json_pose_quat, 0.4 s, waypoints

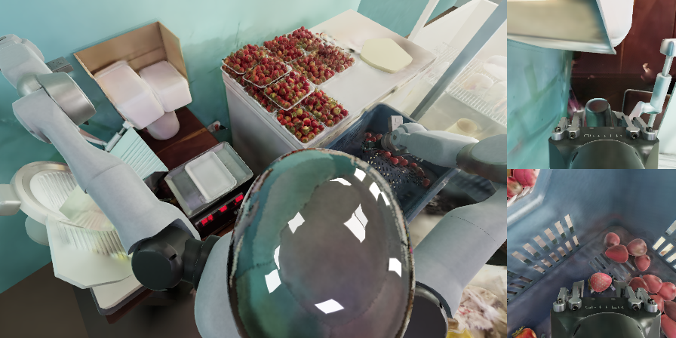R 670 -330 144, 45 10 -89, 22 -98 0, 50. L 413 805 346, 13 11 -98, -53 -83 -17, 45. Camera -56 36 1045, 49 11 -87, 22 -98 0
{"right": {"position": [0.670, -0.330, 0.144], "rotation": [0.024, -0.966, -0.106, -0.236], "gripper": 0.050}, "left": {"position": [0.413, 0.805, 0.346], "rotation": [0.073, -0.956, 0.280, -0.049], "gripper": 0.045}}

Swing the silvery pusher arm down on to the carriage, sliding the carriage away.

{"right": {"position": [0.672, -0.329, 0.209], "rotation": [0.024, -0.965, -0.105, -0.237], "gripper": 0.051}, "left": {"position": [0.413, 0.804, 0.345], "gripper": 0.036}}
